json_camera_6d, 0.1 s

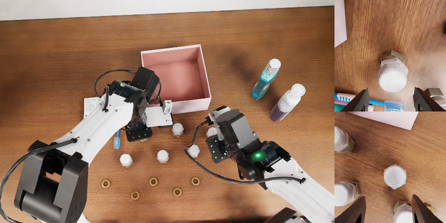R 141 74 838, -19 -9 98, 91 -39 14, 44. L -78 53 868, 4 34 94, 23 91 -33, 43. Camera 894, -2 -37 -93
{"right": {"position": [0.141, 0.074, 0.838], "rotation": [-0.374, -0.914, -0.157, 0.909, -0.395, 0.137], "gripper": 0.044}, "left": {"position": [-0.078, 0.053, 0.868], "rotation": [0.973, -0.228, 0.043, 0.229, 0.914, -0.335], "gripper": 0.043}}

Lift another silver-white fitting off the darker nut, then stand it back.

{"right": {"position": [0.134, 0.086, 0.835], "rotation": [-0.419, -0.892, -0.172, 0.882, -0.445, 0.155], "gripper": 0.044}, "left": {"position": [-0.076, 0.057, 0.879], "rotation": [0.975, -0.217, 0.053, 0.222, 0.911, -0.348], "gripper": 0.044}}
